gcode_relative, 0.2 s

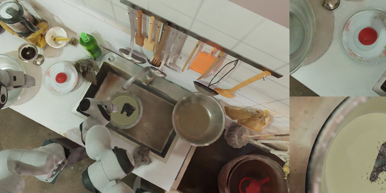R 378 168 125, 11 -23 -97, 44 -86 25, 75. L 281 519 522, 0 0 -100, 58 -82 0, 77. Camera 364 -106 1629, 13 6 -99, 45 -89 0

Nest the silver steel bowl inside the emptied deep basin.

T1 G91 G1 X0.3 Y-0.9 Z-10.3 A-0.7 B-0.2 C0.1 S75.8
T2 G91 G1 X0.0 Y0.0 Z0.0 A0.0 B0.0 C0.0 S77.7
